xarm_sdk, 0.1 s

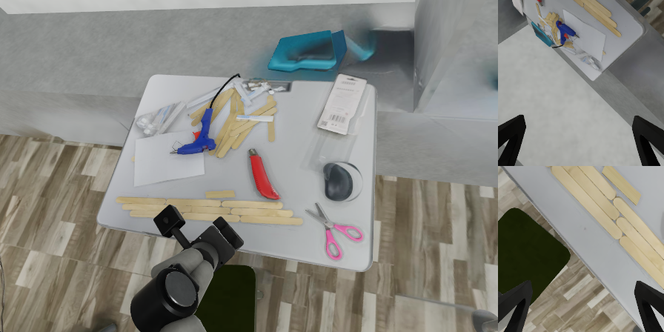R 491 -129 117, 32 21 -92, 76 -64 12, 90. L 360 270 290, 74 -36 -57, -18 71 -68, 89. Camera 436 -351 729, 35 26 -90, 19 -96 -20
right.set_servo_cartesian([491.4, -128.5, 116.8, 172.7, -21.7, 52.5])
right.set_gripper_position(845)
left.set_servo_cartesian([360.3, 269.9, 289.8, -130.0, 27.6, -137.2])
left.set_gripper_position(844)

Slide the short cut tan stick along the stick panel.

right.set_servo_cartesian([502.8, -121.9, 112.8, 172.9, -23.4, 50.4])
right.set_gripper_position(844)
left.set_servo_cartesian([367.9, 270.0, 286.7, -127.6, 25.6, -135.1])
